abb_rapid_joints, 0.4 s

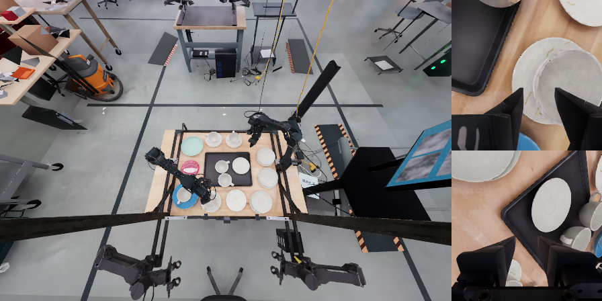R joints -49 107 79 -76 -30 -22, 161 -204 129, -49 27 -83, -71 43 56, 30. L joints -35 98 69 -41 -6 -59, -205 142 105, -10 -32 -94, -90 -38 23, 31. Camera -301 4 1055, 41 0 -91, 0 -100 0
T_ROB_R: MoveAbsJ [-49.1,107.3,79.1,-75.9,-30.3,-21.6], vmax, fine, tool0;
T_ROB_R: g_MoveTo 30.2;
T_ROB_L: MoveAbsJ [-34.6,98.5,68.6,-41.2,-5.9,-58.5], vmax, fine, tool0;
T_ROB_L: g_MoveTo 31.3;

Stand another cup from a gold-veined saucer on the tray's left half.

T_ROB_R: g_MoveTo 30.4;
T_ROB_L: MoveAbsJ [-35.0,99.3,65.5,-35.8,-6.3,-59.2], vmax, fine, tool0;
T_ROB_L: g_MoveTo 31.5;
